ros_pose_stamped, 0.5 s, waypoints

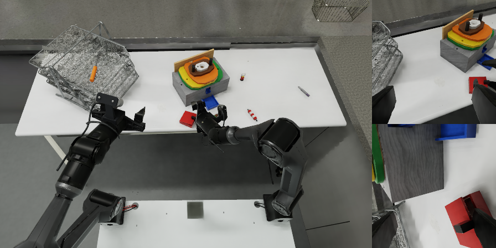R 374 -17 70, 79 33 -52, -48 -19 -86, 79. L 252 207 293, 84 -27 -46, -32 -95 -2, 83. Camera -141 47 895, 49 -2 -87, -3 -100 1
right_pose: {position: {x: 0.3735, y: -0.0173, z: 0.0700}, orientation: {x: -0.723, y: 0.486, z: -0.272, w: 0.410}}
right_gripper: {position: 0.0791}
left_pose: {position: {x: 0.2515, y: 0.2067, z: 0.2934}, orientation: {x: 0.844, y: -0.143, z: 0.512, w: 0.073}}
left_gripper: {position: 0.0835}

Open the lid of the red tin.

right_pose: {position: {x: 0.3771, y: -0.0062, z: 0.0968}, orientation: {x: -0.723, y: 0.485, z: -0.270, w: 0.412}}
right_gripper: {position: 0.0800}
left_pose: {position: {x: 0.2515, y: 0.2067, z: 0.2933}, orientation: {x: 0.844, y: -0.142, z: 0.512, w: 0.073}}
left_gripper: {position: 0.0836}
